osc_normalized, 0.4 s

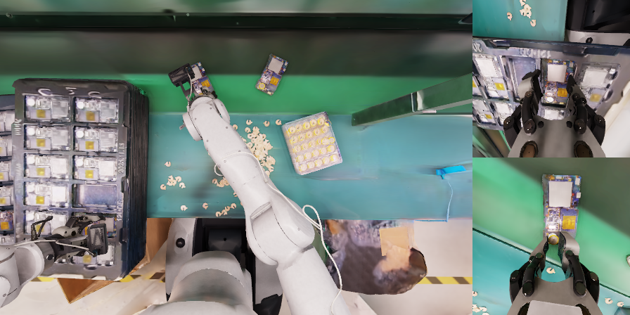R 555 63 19, 44 20 -88, 47 -88 3, 18. L 156 328 167, 11 -30 -95, -99 -6 -10, 48. Camera 367 -63 854, -2 1 -100, 1 -100 -1

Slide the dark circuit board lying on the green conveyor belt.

[-0.001, 0.003, -0.016, -0.002, -0.003, 0.003, 0.90, 0.000, 0.000, 0.000, 0.000, 0.000, 0.000, 0.20]
